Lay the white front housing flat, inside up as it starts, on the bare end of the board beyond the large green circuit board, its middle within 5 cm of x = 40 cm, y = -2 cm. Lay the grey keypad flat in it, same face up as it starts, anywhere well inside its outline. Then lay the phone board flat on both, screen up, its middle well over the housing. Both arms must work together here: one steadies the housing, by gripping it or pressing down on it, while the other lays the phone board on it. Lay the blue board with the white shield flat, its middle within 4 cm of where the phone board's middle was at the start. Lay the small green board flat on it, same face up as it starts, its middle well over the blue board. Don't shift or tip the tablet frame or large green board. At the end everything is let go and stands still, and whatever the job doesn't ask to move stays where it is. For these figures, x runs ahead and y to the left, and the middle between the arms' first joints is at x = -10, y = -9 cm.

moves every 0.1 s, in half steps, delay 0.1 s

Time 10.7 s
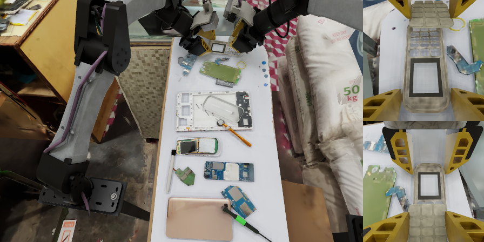C562 R523622382440576526528489596035 L511632389575564482469509405050

R493520508 L500504504
R494510505 L500500504
R494506505
R494506505
R494506505
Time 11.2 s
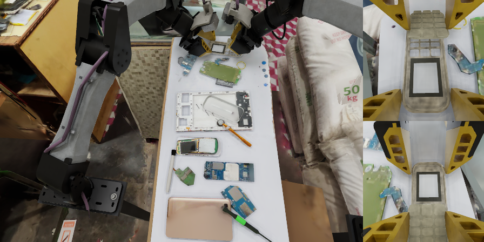C562 R523625383441577525528491596035 L511633389575564482469509405050

R494506505
R494506505
R494506505
R494502505
R496498504
R497494504
R497492504
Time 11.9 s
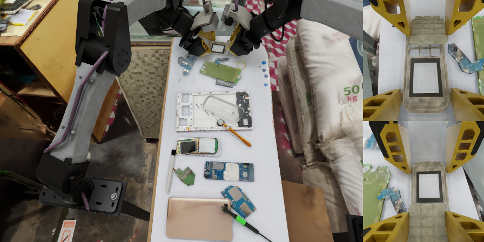C562 R523626383440576524529492595035 L511633389575564482469509405050

R498494501
R500496500
R500496500
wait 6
R501504502 L500500500
R504512504 L500502500
R505520506
R505526506
R506528504
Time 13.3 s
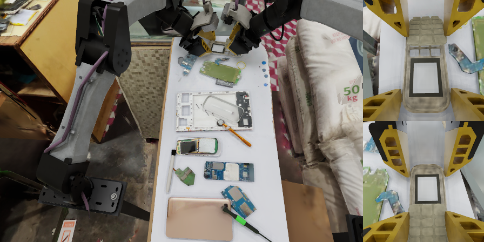C562 R522626384439575526529490595035 L511633390575564482469509405050

R507530501
R506530499
R505530497
R505528497
R505528497
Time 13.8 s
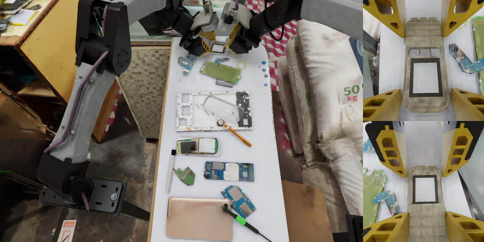C562 R522626385439575526529490595035 L511633390575564482469509405050

R505526497
R504518498
R502506499
hold
R500494500
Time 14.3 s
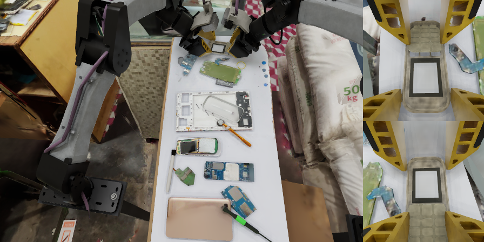C562 R523630385440576525529492595035 L511633390575564482469509405050

R500494500
R500494500
R500496500
R500496500
R500494500
R500496500
R500496500
R500496500
R500496500
R500496500
R500496500
R500496500
R500496500
R500496500
R500496500500500500522 L500502500
R500496500500500500522 L500504500
R498480501504500503513
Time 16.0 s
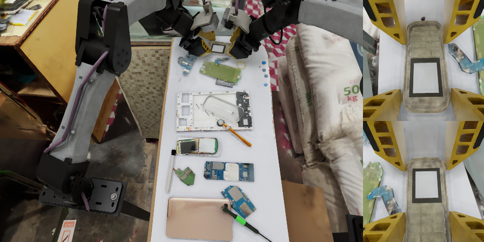C562 R523630385440576525529492595050 L511633389575564482469509405050

R499464503506500504500
R499442503509500504500
R498416505514500506500
R504402496516500505500
R511400481514500506500
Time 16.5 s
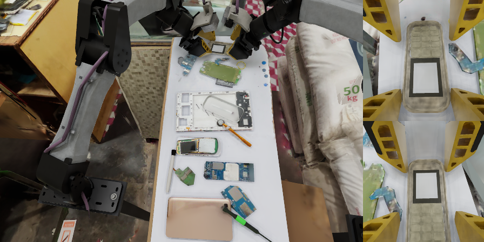C562 R523626384439575526529490595056 L511633390575564482469509405050

R518408455512500505500
R521418440511500504500
R507436425510498502500
R487448421510496502500
R464470411509494500500
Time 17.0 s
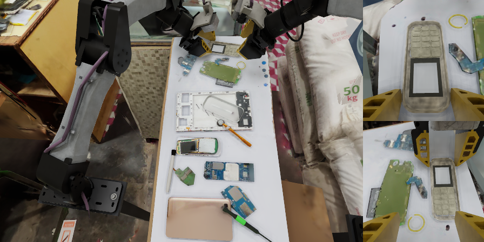C562 R528616372439575525528491595056 L511633390575564482469509405050

R439490396507492496500
R422506376505490493500
R418512364504492491500
R418512360506494490500
R419508362507496492500
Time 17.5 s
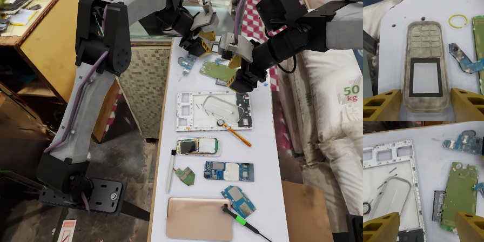C562 R516620343440579515517494598056 L511633390575564482469509405050

R421508365507498492500
R422510367505500493500
R430512383506502495500
R437510397504504496500
R458520438505508497500
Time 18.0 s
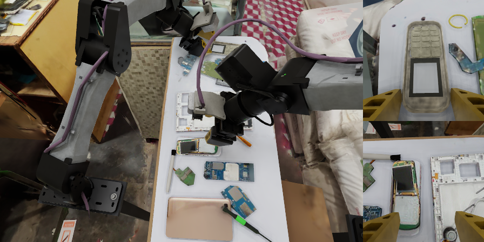C562 R500626310445584507505495600056 L511633390575564482469509405050

R471528470507510501500
R486538498508512503500
R495546512507512501500
R495536516507510501500
R494526514506508499500
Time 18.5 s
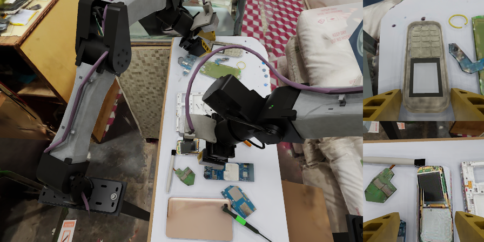C562 R496632303446584508506495600056 L511633390575564482469509405050

R495514512506506499500
R495510512504506500500
R496510509504506500500
R496512509504506500500
R497512508504504498500
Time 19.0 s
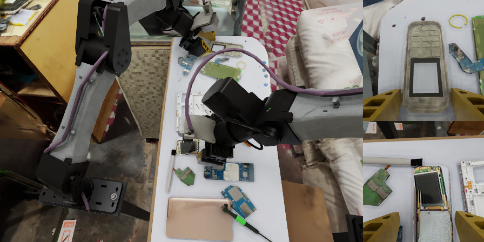C562 R496633304445583509507494600056 L511633390575564482469509405050

R499512503
R502506499
hold
hold
hold
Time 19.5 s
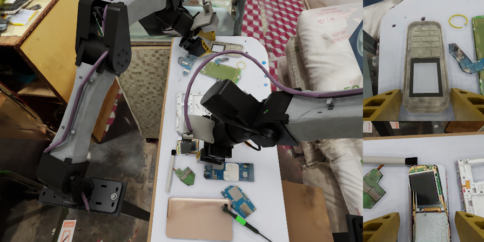C562 R496634304446584511509492599056 L511633390575564482469509405050

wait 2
R504506503
R505514506
R504514507
R502510508
R501506506
R500504504
R502506504
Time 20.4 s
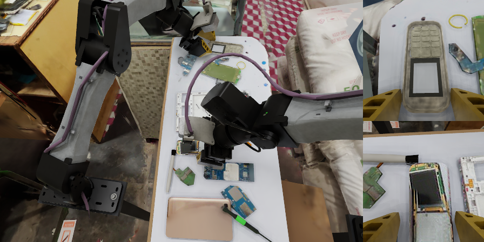C562 R496636304446584511509492599056 L511633390575564482469509405050

R502504504
R502506504
R501504502
hold
hold
hold
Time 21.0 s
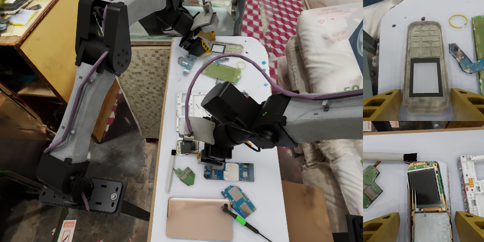C562 R496636305447584511509492599056 L511633390575564482469509405050

hold
R501490502
R502484504
R502484504
R501484502
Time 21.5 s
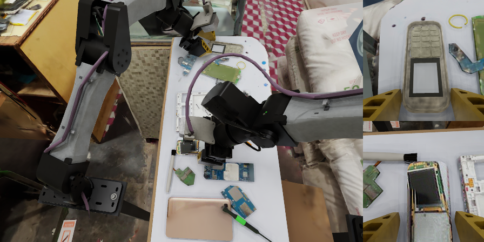C562 R496636305446584511508493599056 L511633390575564482469509405050

R499490503
R499498503
hold
R497498504
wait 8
R498504501
R498510501
R500516500
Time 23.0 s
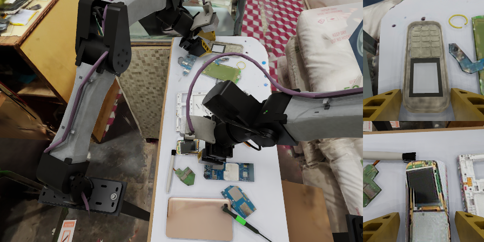C562 R496636305446583511508492599056 L511633390575564482469509405050

R502520499
R505520497
R507520496498500496500
R511524495
R513526494496500493500
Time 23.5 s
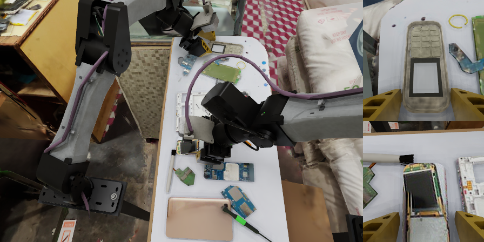C562 R495638306445583511508492599056 L511633390575564482469509405050

R513526494496500493500
R513522494497500495500
R511518495
R511514495
R510514493497500495486
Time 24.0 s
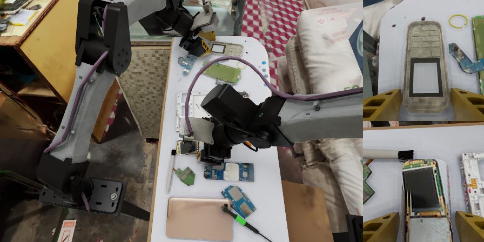C562 R496639306446583511508492599056 L511633390575564482469509405050

R510514493497500495486
R510514493497500495492
R511514495497500495494
R510514493497500495494
R510514493497502495494
R507500496499502498504
R504484498501502502500
R504468498
R503452496
R506424504
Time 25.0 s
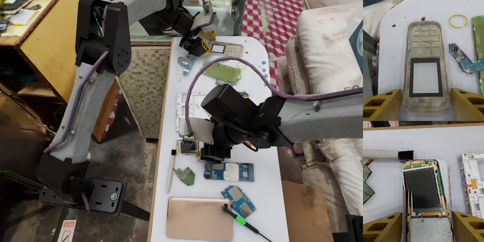C562 R496639306446583511508492599048 L511633390575564482469509405050

R510396515
R516390550505506506500
R522390583508508512500
R539406622509510513500
R552420639508508512500
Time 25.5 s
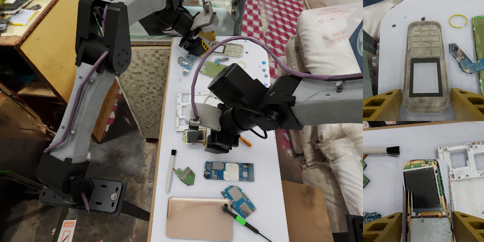C562 R502632313450586511513494599048 L511633390575564482469509405050

R557428648508506512500
R555440649507504510500
R556456642504502507500
R558464637502502504500
R557460630503502505500
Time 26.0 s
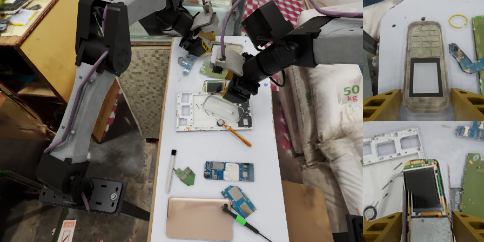C562 R518625348449584520525492597048 L511633390575564482469509405050

R555456627503502505500
R545458607503500505500
R535462592501498506500
R516478572
R500492567500496504500
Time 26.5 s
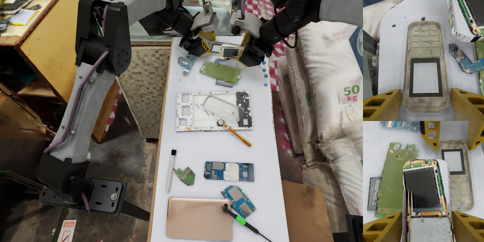C562 R529622372449583524530491595048 L511633390575564482469509405050

R484504553
R475510544
R477508530
R480502526
R485496514501498506500
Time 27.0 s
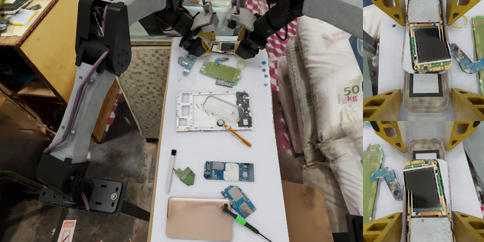C562 R528629383450583523530492595048 L511633390575564482469509405050

R487492509503498505500
R491490504
R490490503
R491490504
R491488504
R493488504
R491488504
R493490504
R493488504
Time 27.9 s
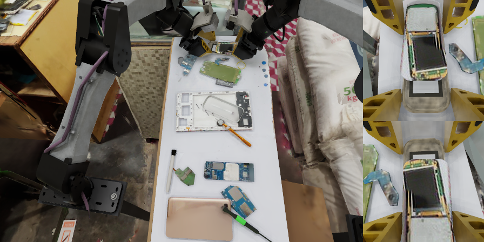C562 R527631384449583523529492595048 L511633390575564482469509405050

R494490501
R496488502
R496490500
R496490500
R497492499
R498492501
R498492501
R498492501
R498492501
R498492501
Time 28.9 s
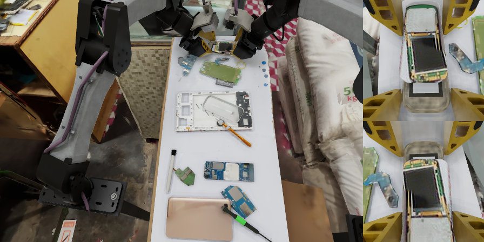C562 R527630384448582523529492595048 L511633390575564482469509405050

R498494501
R498492501
R498494501
R498494501
R501494502
R501494502
R501494502
R500496500
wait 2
R498496501502500504500
R496494502503498505500
R494494501503498510500
R494490501503498510500
R496488502504500509500
R501488502503502505500
